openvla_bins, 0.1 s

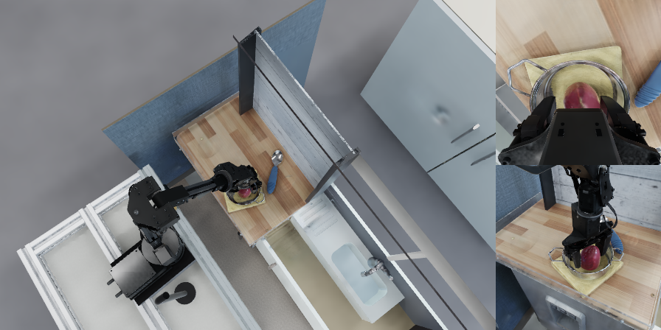R -14 69 1096, -2 28 96, 100 -9 5, 48. Camera 1110, 0 -27 -96

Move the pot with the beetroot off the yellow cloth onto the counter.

129 126 122 127 127 124 243
